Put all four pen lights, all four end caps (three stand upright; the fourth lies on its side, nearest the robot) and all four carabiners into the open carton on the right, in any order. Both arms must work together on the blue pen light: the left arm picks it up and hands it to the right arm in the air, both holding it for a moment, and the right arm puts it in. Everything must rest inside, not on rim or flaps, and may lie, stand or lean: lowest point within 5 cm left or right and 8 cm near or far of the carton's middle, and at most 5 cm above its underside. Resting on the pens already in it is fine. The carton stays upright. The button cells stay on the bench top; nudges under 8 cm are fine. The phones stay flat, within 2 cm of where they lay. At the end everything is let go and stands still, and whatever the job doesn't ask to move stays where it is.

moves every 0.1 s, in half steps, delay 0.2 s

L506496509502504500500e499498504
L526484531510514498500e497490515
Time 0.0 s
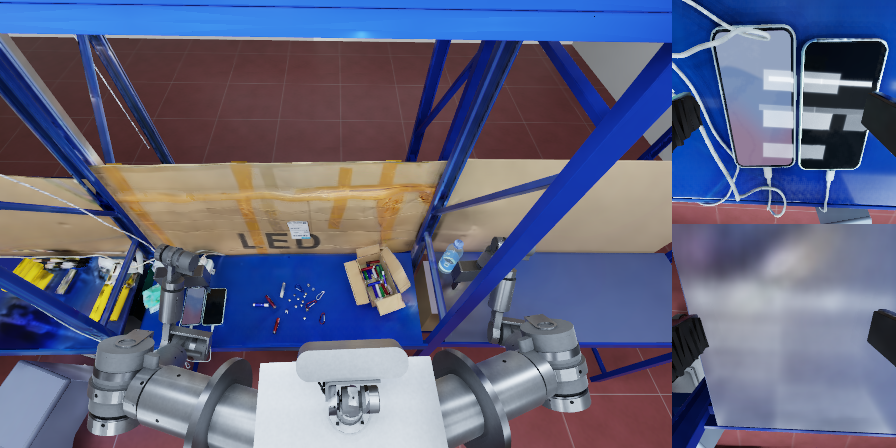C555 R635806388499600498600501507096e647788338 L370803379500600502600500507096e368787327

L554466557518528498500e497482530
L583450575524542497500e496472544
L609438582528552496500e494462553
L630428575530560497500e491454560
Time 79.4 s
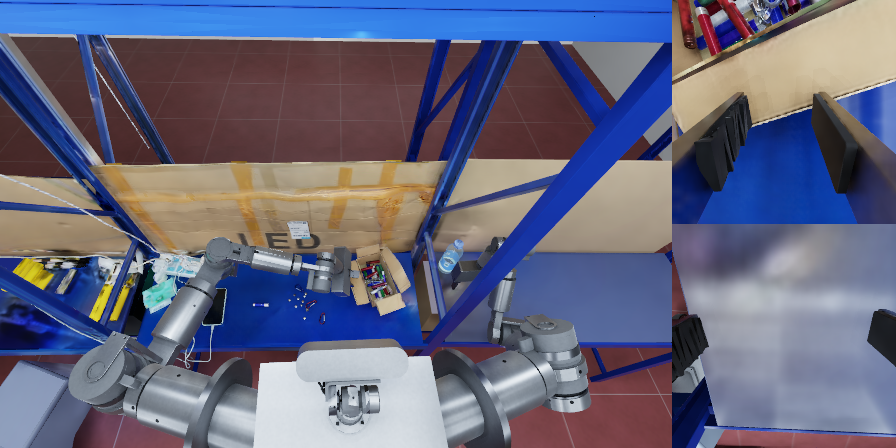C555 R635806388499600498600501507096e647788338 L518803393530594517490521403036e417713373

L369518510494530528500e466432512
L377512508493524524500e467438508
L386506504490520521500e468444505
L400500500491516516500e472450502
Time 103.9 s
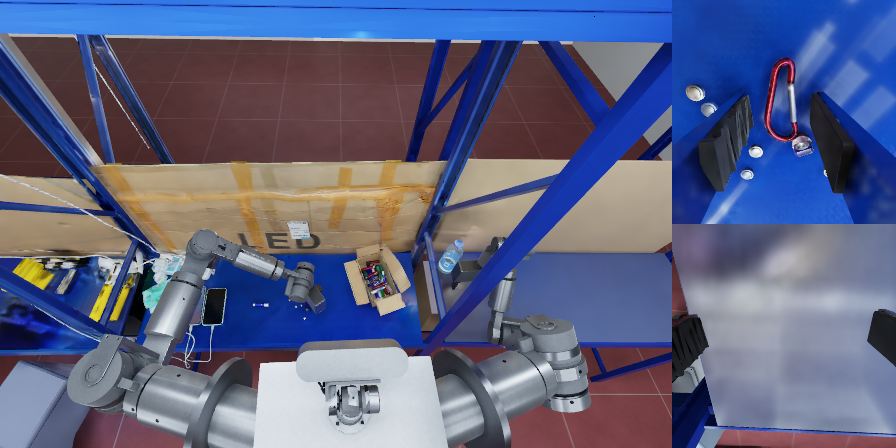C555 R635806388499600498600501507096e647788338 L480821375501600500558500419034e407710376

L500502500500502500481
L500500500500502500481
L500500498500500500495
hold
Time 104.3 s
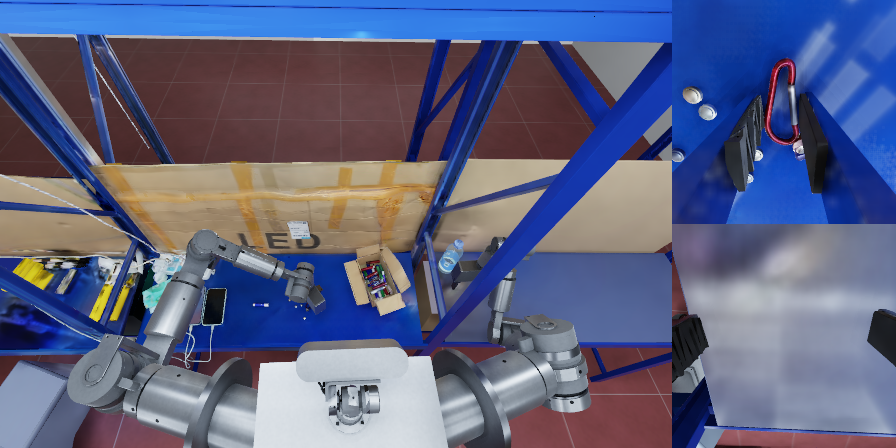C555 R635806388499600498600501507096e647788338 L480822375501600500558500418020e407710376

hold
hold
L500488500500500500507
L500478500
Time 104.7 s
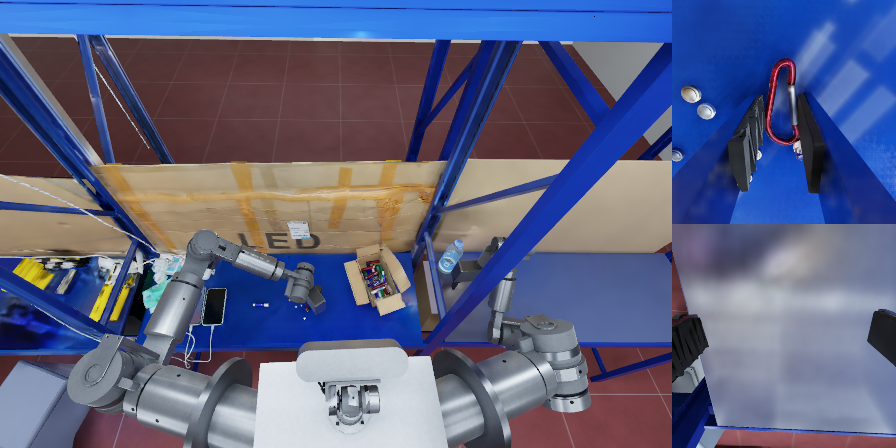C555 R635806388499600498600501507096e647788338 L480822375501600500558500418019e407710376

L500474502
L500474500
L500474500
L500474502
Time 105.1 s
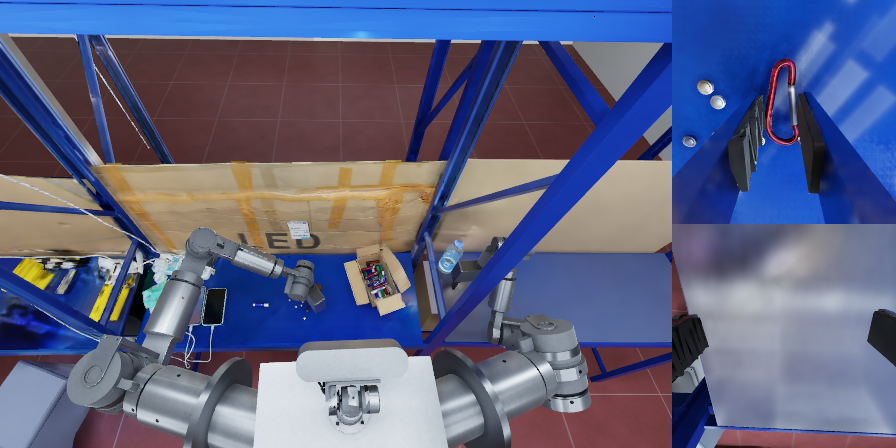C555 R635806388499600498600501507096e647788338 L480817375501600500558500418019e406707377

L500474502
L500474500
L502486500
hold
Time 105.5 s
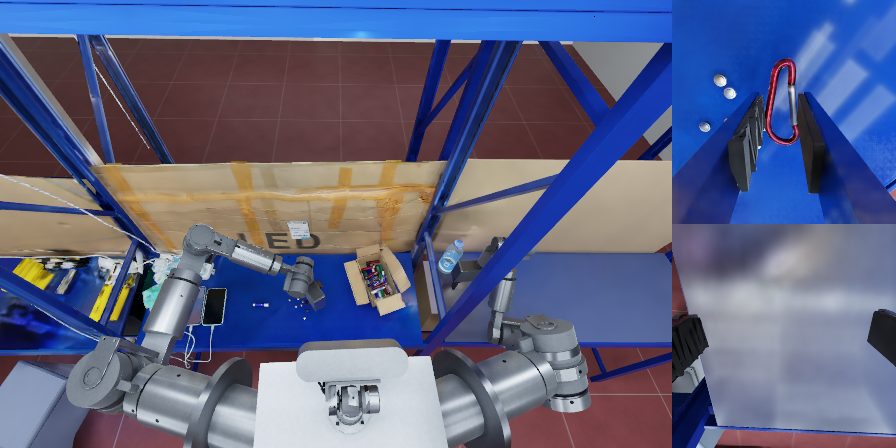C555 R635806388499600498600501507096e647788338 L480811375501600500558500418019e406704377

hold
hold
L515500503502502498500e506506499
L556496514508506488500e516524496
L609490526513512476500e526548490
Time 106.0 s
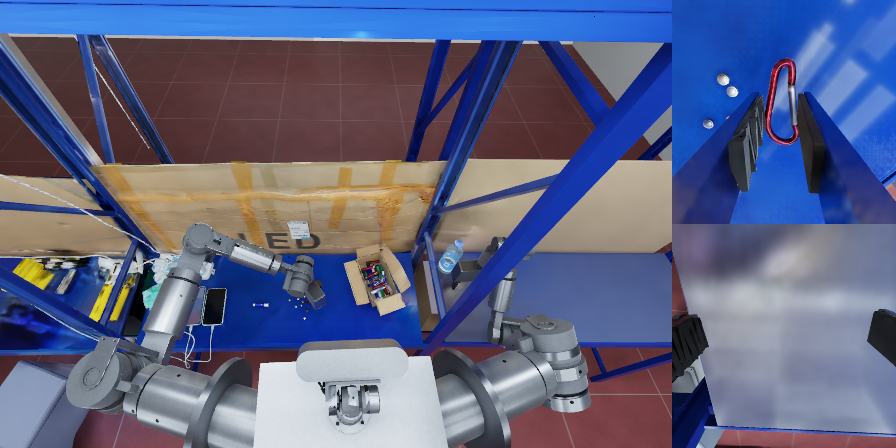C555 R635806388499600498600501507096e647788338 L481810375501600500558500418019e406704377

L645482532516514470500e539568483
L663476532519512465500e546582475
L663468539520508463500e548588468
L649466542519504465500e546592461
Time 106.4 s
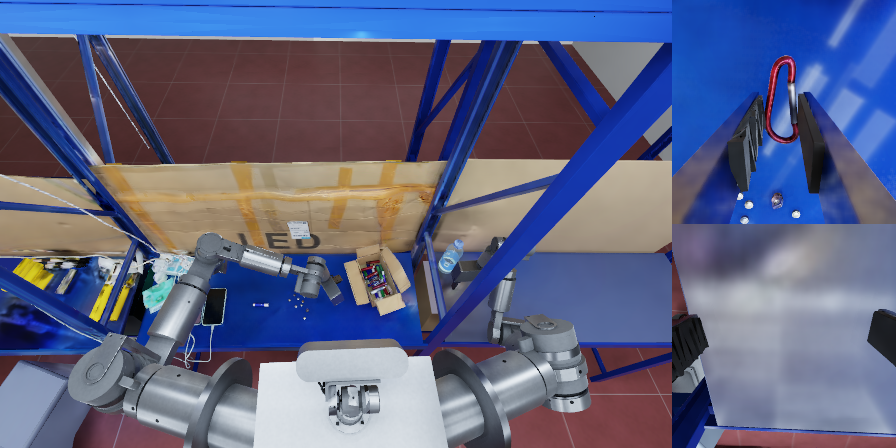C555 R635806388499600498600501507096e647788338 L507806383521597511550499413019e412715374

L622472542516500470500e543590455
L589484539513496475500e537582455
L561494535510494481500e529568456
L536504524508494488500e523550464
